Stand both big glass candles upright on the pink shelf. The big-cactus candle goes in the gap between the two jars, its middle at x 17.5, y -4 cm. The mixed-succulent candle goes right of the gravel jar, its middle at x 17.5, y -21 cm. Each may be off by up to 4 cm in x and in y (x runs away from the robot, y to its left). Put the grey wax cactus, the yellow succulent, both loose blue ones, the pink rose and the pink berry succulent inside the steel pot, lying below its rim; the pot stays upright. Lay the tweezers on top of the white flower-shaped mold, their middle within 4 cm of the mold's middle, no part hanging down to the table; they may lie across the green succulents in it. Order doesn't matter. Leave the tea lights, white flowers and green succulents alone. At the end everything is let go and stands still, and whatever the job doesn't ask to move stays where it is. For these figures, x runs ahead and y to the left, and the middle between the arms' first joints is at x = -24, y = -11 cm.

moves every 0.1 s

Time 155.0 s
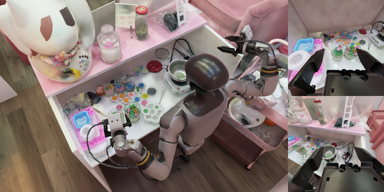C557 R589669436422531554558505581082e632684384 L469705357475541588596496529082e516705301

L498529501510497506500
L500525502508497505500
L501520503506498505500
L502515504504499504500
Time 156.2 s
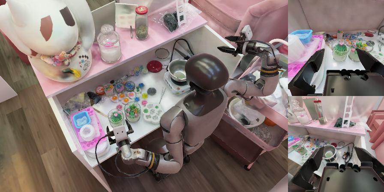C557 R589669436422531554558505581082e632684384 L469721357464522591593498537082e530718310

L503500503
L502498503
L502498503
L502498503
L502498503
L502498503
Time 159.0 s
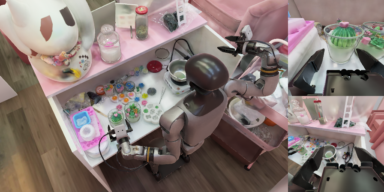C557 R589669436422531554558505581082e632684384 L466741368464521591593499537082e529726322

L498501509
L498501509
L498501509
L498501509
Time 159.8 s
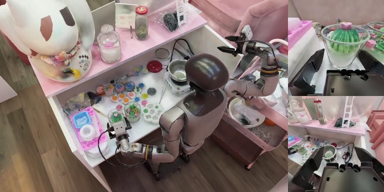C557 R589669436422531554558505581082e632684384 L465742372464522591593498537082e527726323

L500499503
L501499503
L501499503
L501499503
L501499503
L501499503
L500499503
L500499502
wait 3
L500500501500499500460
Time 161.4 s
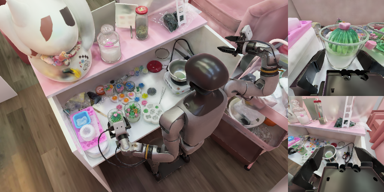C557 R589669436422531554558505581082e632684384 L465742372464522591593498537075e527726323

L500492500
L500485500
L503466491503502502490
L505446484507504506490
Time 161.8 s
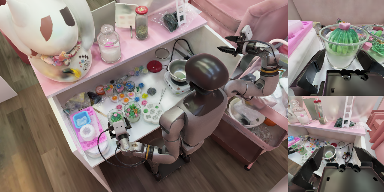C557 R589669436422531554558505581082e632684384 L466738370465524590593497537075e527725321

L508430486510508508490
L512426493511511507490
L515426505509513506490
L518428512508514505490
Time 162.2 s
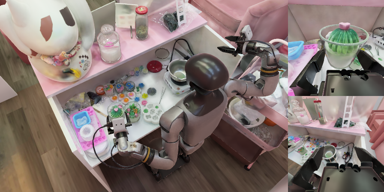C557 R589669436422531554558505581082e632684384 L469715368475514596597501525075e522721315

L519434523505515504490
L519439529504514503490
L520446536502513502490
L520451539502513502490
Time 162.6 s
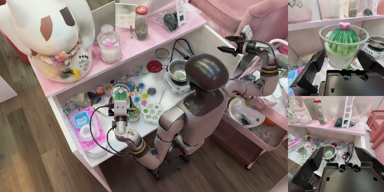C557 R589669436422531554558505581082e632684384 L476694380492511599600506507075e507716316

L519459540501511501490
L518464539501510500490
L518471536500508499490
L517473534500507500490
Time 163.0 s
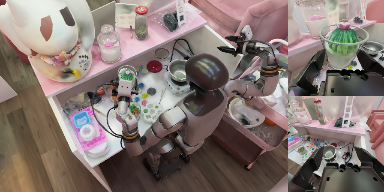C557 R589669436422531554558505581082e632684384 L482681394504510599599510495075e491709327

L515476533500505499490e475474524
L514477533500504499490e479472520
L514476533501503498490
L514472534503503498490
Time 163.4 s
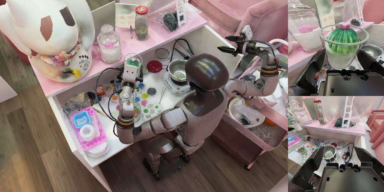C557 R589669436422531554558505581082e632684384 L488675406508513599599512490075e483700336

L512475535502501497490
L510479536502499496490
L506485525502498496490e495485517
L505488527501497495490e497487520
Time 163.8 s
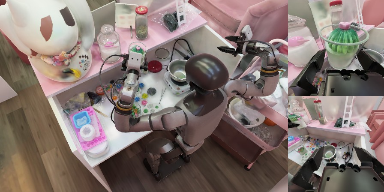C557 R589669436422531554558505581082e632684384 L492671416508515598599511490075e480693345

L503486532501494495490
L504483528503496496490
L498489530501492495490
L492491534499488494490
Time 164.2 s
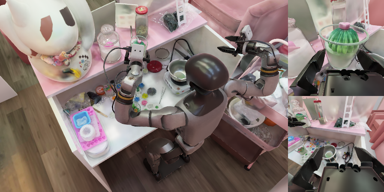C557 R589669436422531554558505581082e632684384 L493671427502518598600508497075e480690354

L493487537500488494490
L489489532499487494490
L486492527499487495490
L485490522501488496490e510494524
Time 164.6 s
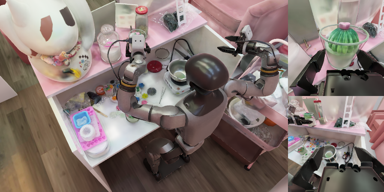C557 R589669436422531554558505581082e632684384 L491672438491524597600503509075e483687364

L487488518502490497490e509494520
L490488512502492498490
L490491505502494499490
L495494502503497500490
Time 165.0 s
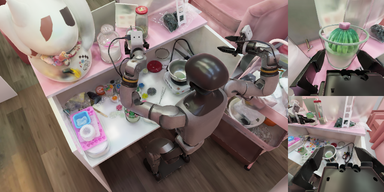C557 R589669436422531554558505581082e632684384 L489672442484525595599501516075e485687368

L497496501503498500490
L498498500503499500490
L498500500
L499502500
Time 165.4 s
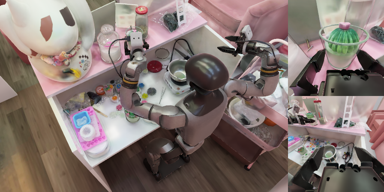C557 R589669436422531554558505581082e632684384 L489672442483522596599500517075e485688368

L498504500
L498503500
L498503500
L498503500
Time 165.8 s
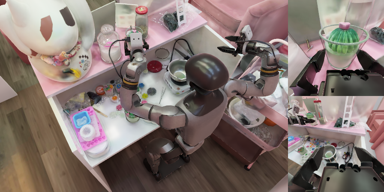C557 R589669436422531554558505581082e632684384 L489672442483520596599499517075e485689367

L498503500
L498503500
L498503500
L498503500
L498503500
L498503500498499501514
L498503500498499501506
L499503500498500501505
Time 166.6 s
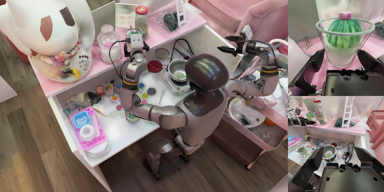C557 R589669436422531554558505581082e632684384 L488675442483524596599501517080e485690367

L499493501
L499491501
L499491501
L500491492
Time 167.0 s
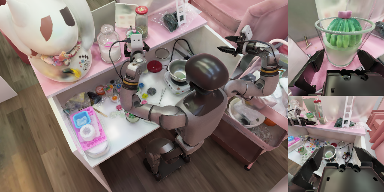C557 R589669436422531554558505581082e632684384 L488676442483524595599501517080e485690367

L502489483
L506487472504501499500
L509485467505502499500
L510487467511505502500
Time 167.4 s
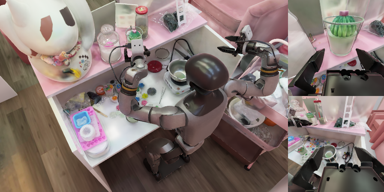C557 R589669436422531554558505581082e632684384 L490675433483523596598501517080e484693362

L512488470517508505500
L509488473519508507500
L504483475520506508500
L501486475517506507500e507524477
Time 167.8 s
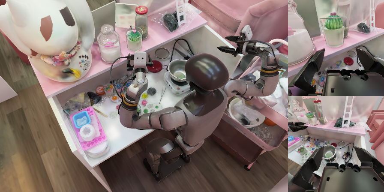C557 R589669436422531554558505581082e632684384 L494677423494508600600505506080e485703352

L499489474515505507500
L496495474512504506500
L496501474509504505500
L492507476506504503500
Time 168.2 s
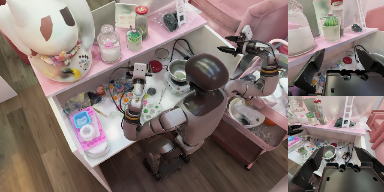C557 R589669436422531554558505581082e632684384 L495680415502499600600508498080e489711340

L490512478503504502500
L485517479501503501500
L484521479499503501500
L486512485
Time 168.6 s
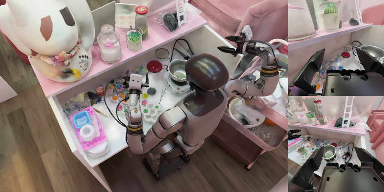C557 R589669436422531554558505581082e632684384 L492689407508502600599507492080e496715328

L485513484500500500500
L485518481499501499500
L484519481498500499500e514498475
L486518478498501500500e513495476
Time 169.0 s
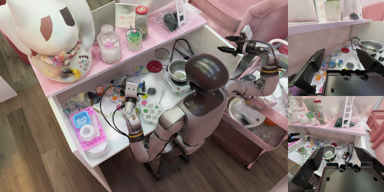C557 R589669436422531554558505581082e632684384 L489697401511506599599504489080e501715320

L487519475497502501500
L486519473497501500500
L487518471497501501500
L488519468497501501500
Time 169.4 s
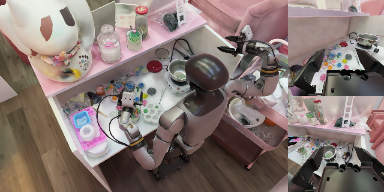C557 R589669436422531554558505581082e632684384 L487704393514510598599502486080e506714313

L488520466496501501500
L490512477
L491511475497500501500
L493513470496501501500
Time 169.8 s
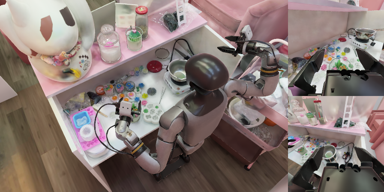C557 R589669436422531554558505581082e632684384 L486711382518515597598500482080e512712308

L492517464495501500500
L493511473
L493510477498499501500
L495510480498499501500
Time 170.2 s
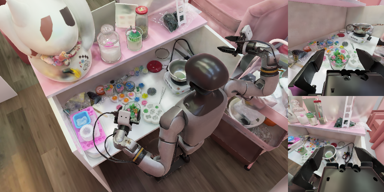C557 R589669436422531554558505581082e632684384 L485716373520519596598499480080e515711305

L495510480497499501500
L495508483
L495506485498499501500
L496505488
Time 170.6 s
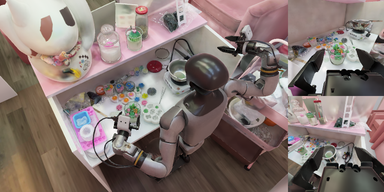C557 R589669436422531554558505581082e632684384 L485719369521522595598499479080e517710304

L496504489
L496504490499498500500e500490493
L496504490e499488492
L497502492500499500500
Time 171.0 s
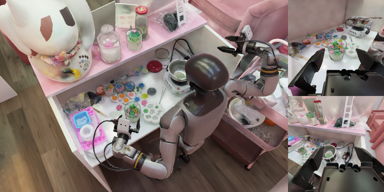C557 R589669436422531554558505581082e632684384 L485722365521525595598498479080e517708302

L496500494
L496499495
L497499496
L497498497
